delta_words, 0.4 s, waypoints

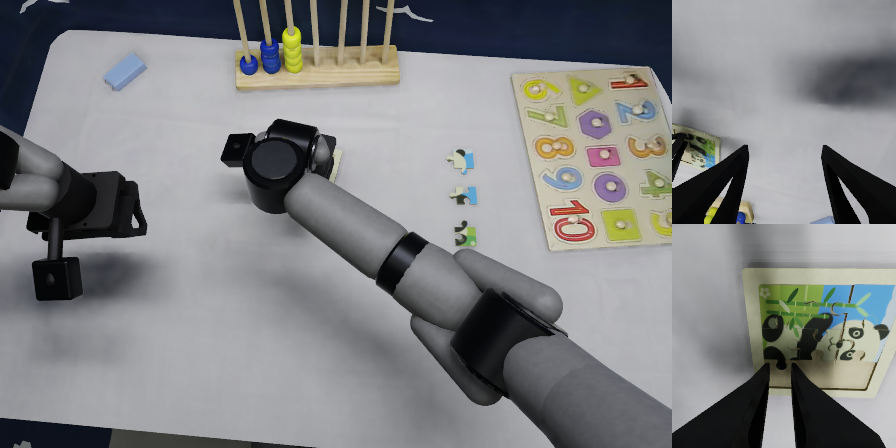R -47 759 311, -1 100 -3, 25 3 97, 17. L -274 653 221, 17 98 -2, -98 17 1, 60. Camera 777, -1 94 33, 100 1 0

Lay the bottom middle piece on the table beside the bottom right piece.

R down 3 tipaway 0 open 1 L open 1
